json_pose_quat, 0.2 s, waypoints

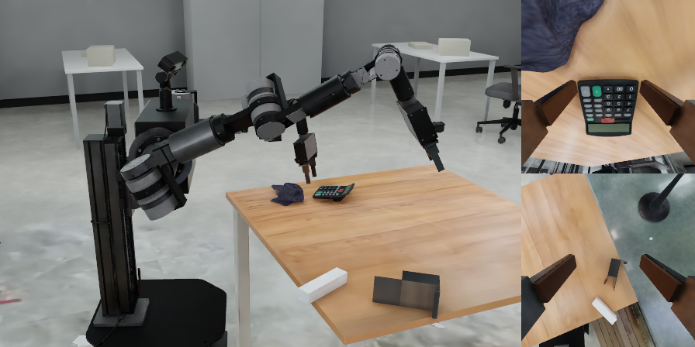R 819 -599 398, 47 -3 -88, -7 -100 0, 74. L 607 173 69, 19 -8 -98, 40 92 0, 74. Base. Head -14 36. Camera 338 -1922 851, 3 94 -34, 100 -3 0
{"right": {"position": [0.819, -0.599, 0.398], "rotation": [0.006, 0.970, -0.035, 0.242], "gripper": 0.074}, "left": {"position": [0.607, 0.173, 0.069], "rotation": [0.103, 0.203, 0.974, -0.021], "gripper": 0.074}, "base": [0.000, 0.000, 0.000], "head": [-0.244, 0.627]}

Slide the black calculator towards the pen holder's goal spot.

{"right": {"rotation": [0.007, 0.970, -0.036, 0.242]}, "left": {"position": [0.609, 0.174, 0.060]}, "head": [-0.242, 0.626]}
